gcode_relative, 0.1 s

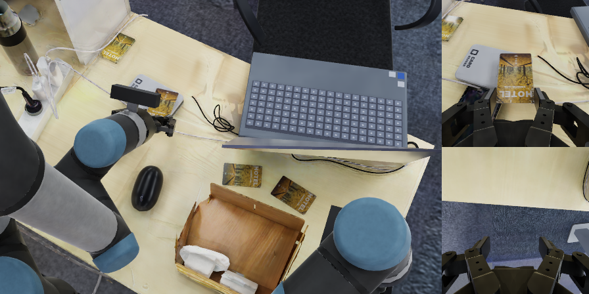R 293 -274 220, 23 -29 -93, 97 9 21, 66. L 458 252 61, 66 9 -74, 16 -99 2, 49. Camera 12 -120 984, 42 20 -88, 43 -90 0

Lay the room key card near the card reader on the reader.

T1 G91 G1 X0.0 Y0.0 Z0.0 A0.0 B0.0 C0.0 S66.4
T2 G91 G1 X0.0 Y0.0 Z0.0 A0.1 B0.1 C0.1 S39.4
